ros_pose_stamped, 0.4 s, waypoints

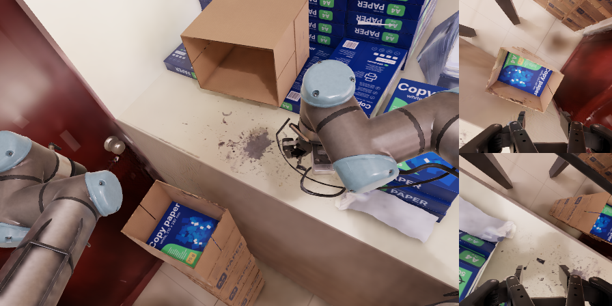R 405 -140 205, 23 0 -97, 24 97 6, 58. L 484 398 203, 26 -3 -97, 25 97 4, 57. Camera 3 -3 846, 60 6 -80, -19 -96 -22
right_pose: {position: {x: 0.4052, y: -0.1396, z: 0.2047}, orientation: {x: 0.123, y: 0.985, z: 0.016, w: 0.116}}
right_gripper: {position: 0.0575}
left_pose: {position: {x: 0.4843, y: 0.3980, z: 0.2032}, orientation: {x: 0.129, y: 0.983, z: 0.003, w: 0.131}}
left_gripper: {position: 0.0566}

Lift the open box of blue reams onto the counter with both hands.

right_pose: {position: {x: 0.4193, y: -0.0134, z: 0.0876}, orientation: {x: 0.199, y: 0.978, z: 0.010, w: 0.064}}
right_gripper: {position: 0.0572}
left_pose: {position: {x: 0.5416, y: 0.4188, z: 0.0852}, orientation: {x: 0.206, y: 0.976, z: 0.002, w: 0.076}}
